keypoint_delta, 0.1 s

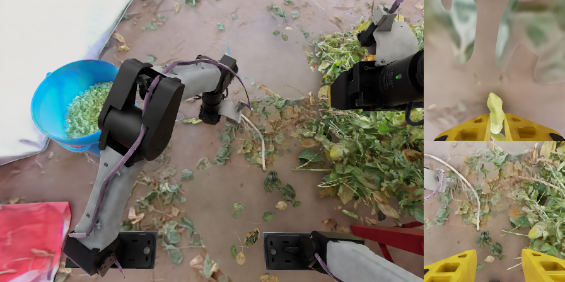R 249 305 200, -2 93 36, 100 1 3, 37. L 0 627 325, -1 100 1, -21 0 -98, 11. Camera 648, 0 93 35, 100 0 0

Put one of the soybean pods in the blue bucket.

R500500500495500500504500500 L491441494507500508502499500
